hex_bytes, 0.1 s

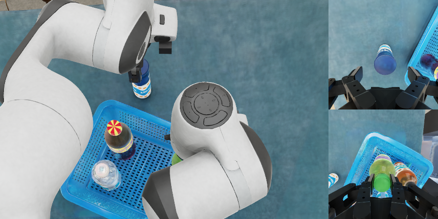R 53 830 160, 0 100 -1, 5 -1 -100, 28. L -62 875 396, 0 100 0, -1 0 -100, 82. Camera 1081, 0 95 30, 100 0 0

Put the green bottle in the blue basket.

7FB800870800800800FFF800800800800800800088
